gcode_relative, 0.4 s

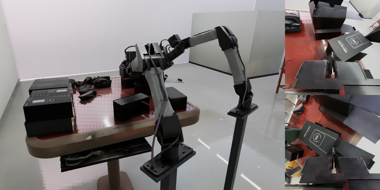R 532 -208 146, 68 39 -62, 26 -92 -29, 0. L 568 -20 132, 69 -67 -26, -62 -74 28, 0. Camera -371 769 469, 70 -62 -36, -67 -74 -1

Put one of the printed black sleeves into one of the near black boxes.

T1 G91 G1 X2.2 Y4.4 Z-1.6
T2 G91 G1 X1.9 Y4.6 Z-1.0
